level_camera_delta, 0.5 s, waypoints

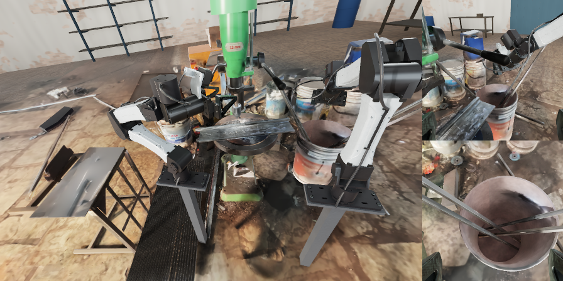R 502 441 777, 35 68 64, 90 -5 -44, 84. L 12 235 531, 85 1 52, 52 1 -85, 94. Camera 569, -7 62 78, 99 12 0

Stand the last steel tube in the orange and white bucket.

R516487475503518504515 L500500500500500500501
